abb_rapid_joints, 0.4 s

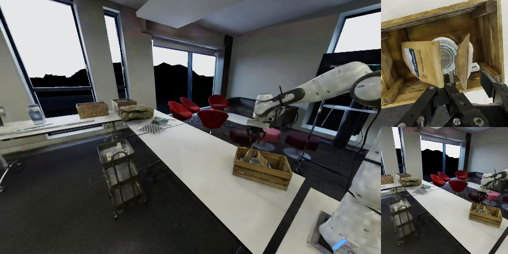R joints -9 2 -9 -122 2 124 55, 519 -158 254, -1 3 -100, 96 27 0, 44. Camera 140 743 703, 73 -58 -37, -62 -79 1
MoveAbsJ [-9.2,2.4,-8.7,-122.2,2.2,123.5,55.4], vmax, fine, tool0;
g_MoveTo 44.1;

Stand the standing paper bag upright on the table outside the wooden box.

MoveAbsJ [-9.0,4.7,-8.6,-120.1,1.0,124.5,59.7], vmax, fine, tool0;
